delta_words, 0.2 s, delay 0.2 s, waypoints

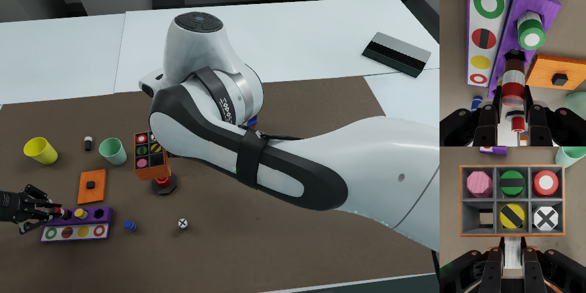R -122 536 307, -28 96 -7, -18 1 98, 19. L -485 713 206, 43 89 16, -34 -1 94, 26. Camera 810, 0 86 51, 100 0 0

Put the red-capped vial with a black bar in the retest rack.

R left 2 down 1 away 2 tipaway 0 close 19 L left 2 down 1 away 4 tipaway 0 close 26
